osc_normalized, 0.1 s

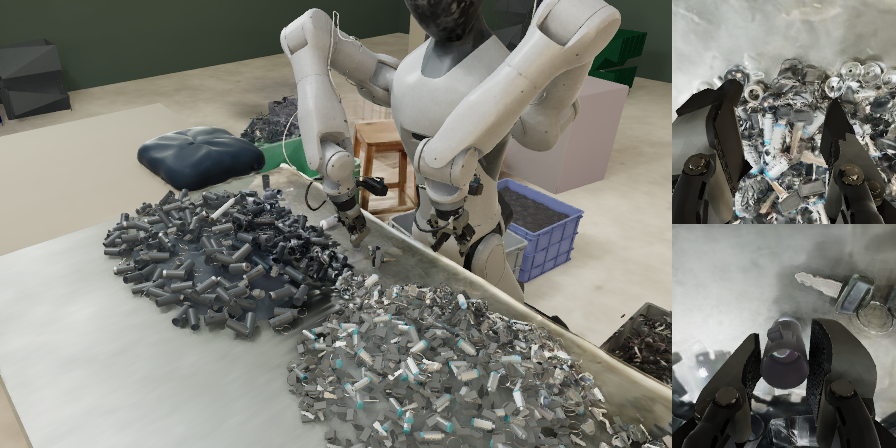R 255 -71 41, -33 4 -94, 11 99 0, 27. L 241 217 136, -33 -7 -94, -20 98 0, 42. Camera 1087 793 761, -57 -65 -49, -75 66 0

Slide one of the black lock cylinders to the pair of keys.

[0.009, 0.015, -0.001, 0.000, 0.000, 0.000, 1.00, 0.000, 0.000, 0.000, 0.000, 0.000, 0.000, 0.30]
